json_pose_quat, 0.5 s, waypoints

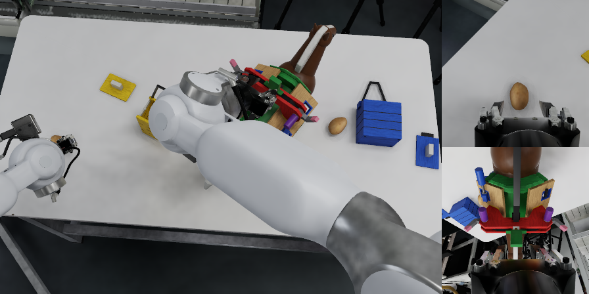R 588 -111 342, 57 -43 -70, 59 81 -1, 39. L 550 382 62, 44 25 -86, 51 -86 0, 61. Camera 184 -41 1081, 35 1 -94, 4 -100 0
{"right": {"position": [0.588, -0.111, 0.342], "rotation": [0.365, 0.284, 0.878, -0.125], "gripper": 0.039}, "left": {"position": [0.550, 0.382, 0.062], "rotation": [0.066, -0.931, -0.254, -0.253], "gripper": 0.061}}

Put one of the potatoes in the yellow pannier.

{"right": {"position": [0.588, -0.111, 0.343]}, "left": {"position": [0.569, 0.397, 0.022], "rotation": [0.075, -0.928, -0.268, -0.247], "gripper": 0.062}}
